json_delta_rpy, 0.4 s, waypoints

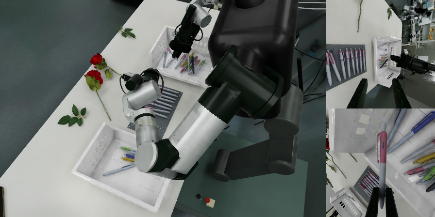R 291 -264 132, 30 32 -90, -74 -53 -43, 10. L 307 8 235, 17 -80 -58, -3 -59 81, 45. Camera 38 609 1007, 19 -52 -84, -94 -35 0

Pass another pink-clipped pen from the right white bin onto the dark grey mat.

{"right": {"position": {"x": -1.3, "y": 110.0, "z": 30.8}, "rotation": {"roll": 8.5, "pitch": -10.2, "yaw": 16.6}, "grip": 0.00}, "left": {"position": {"x": 0.0, "y": 0.1, "z": 0.0}, "rotation": {"roll": 0.1, "pitch": 0.0, "yaw": 0.0}, "grip": 0.54}}
